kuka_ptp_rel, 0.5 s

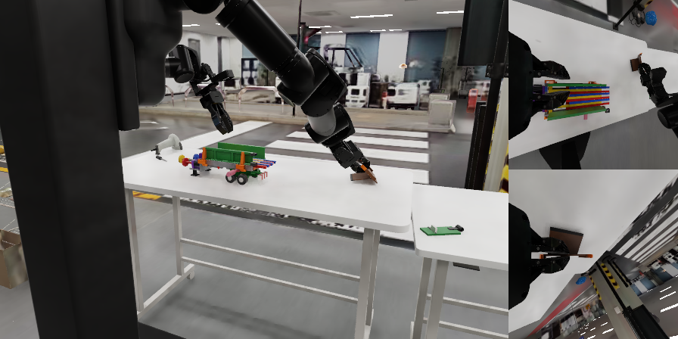R joints -37 -36 48 -49 -17 21 -15, 630 -501 55, 78 -37 -51, 14 -69 71, 4. L joints -60 22 -63 -73 1 33 -70, 533 16 176, -4 -50 -87, -100 8 0, 29. Camera -728 -628 412, 89 37 -27, 39 -92 0

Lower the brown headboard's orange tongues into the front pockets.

R: PTP_REL {A1 1.21, A2 -4.84, A3 -1.31, A4 -10.93, A5 -2.04, A6 6.94, A7 -0.52}
R: GRIP(0.0)
L: GRIP(30.6)
